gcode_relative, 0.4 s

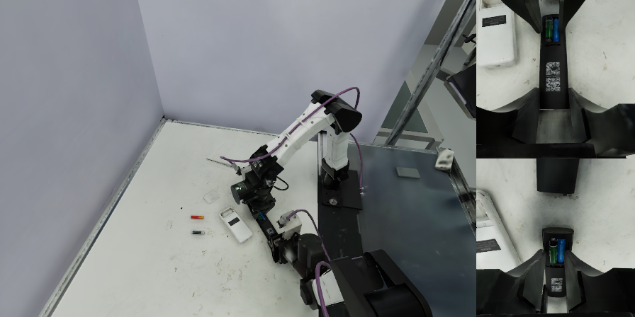R 253 -121 28, 13 -22 -97, -80 -60 3, 24. L 185 -37 19, 55 -74 -38, -80 -60 1, 40. Camera 234 381 826, 12 -67 -73, -98 -19 1

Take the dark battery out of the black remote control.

T1 G91 G1 X3.9 Y3.0 Z13.8 A1.4 B-1.8 C0.1 S0.0
T2 G91 G1 X0.0 Y0.0 Z0.0 A0.0 B0.0 C0.0 S19.7
